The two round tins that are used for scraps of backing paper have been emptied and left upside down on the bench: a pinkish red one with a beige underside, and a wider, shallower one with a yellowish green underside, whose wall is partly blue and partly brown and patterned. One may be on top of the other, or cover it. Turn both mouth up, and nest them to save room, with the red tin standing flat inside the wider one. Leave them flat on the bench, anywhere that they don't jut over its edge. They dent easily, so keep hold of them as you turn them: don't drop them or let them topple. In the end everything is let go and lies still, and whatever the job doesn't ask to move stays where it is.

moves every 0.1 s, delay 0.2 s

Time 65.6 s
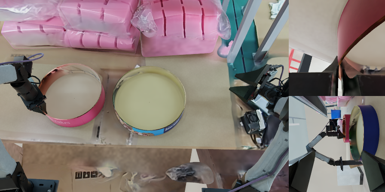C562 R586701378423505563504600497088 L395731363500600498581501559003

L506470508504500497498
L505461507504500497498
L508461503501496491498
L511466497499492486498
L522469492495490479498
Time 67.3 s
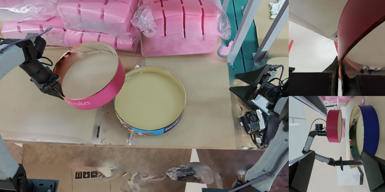C562 R586701378423505563504600497087 L424703366521598494575488565003

L548492495496503503498
L546497495496502505498
L542503494496502507498
L541506493497501508498
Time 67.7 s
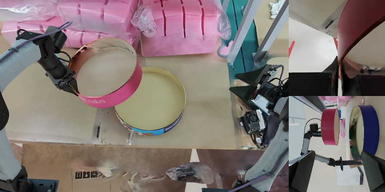C562 R586701378423505563504600497087 L442696366518598495579488560003

L542507494499501508498
L539508495500500507498
L539510495500500507498
L539513495501499507498
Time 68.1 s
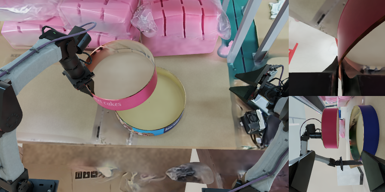C562 R586701378423505563504600497087 L454696364511599496582493557003

L533514496500499507498
L529515496500499506498
L524515496499498505498
L520515497500498505498
